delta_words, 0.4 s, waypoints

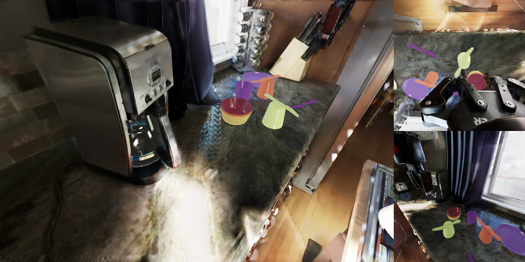R 344 119 548, -4 99 10, -67 4 -74, 45. Camera 428, 1 61 79, 100 -1 0

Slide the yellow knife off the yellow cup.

R left 47 down 125 away 90 tipnear 5 cw 19 tipright 1 close 1
